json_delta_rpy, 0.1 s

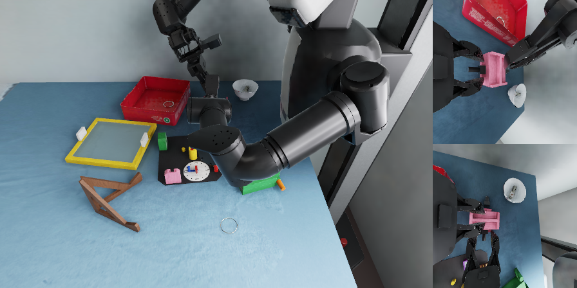R 319 -265 110, -44 0 -90, 4 100 -2, 23. L 313 -209 43, -7 -79 -61, -100 9 0, 48. Camera 315 703 724, -1 -73 -68, -100 1 0

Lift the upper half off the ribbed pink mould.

{"right": {"position": {"x": 0.3, "y": 2.3, "z": -1.3}, "rotation": {"roll": 0.3, "pitch": 0.4, "yaw": -0.7}, "grip": 0.26}, "left": {"grip": 0.03}}
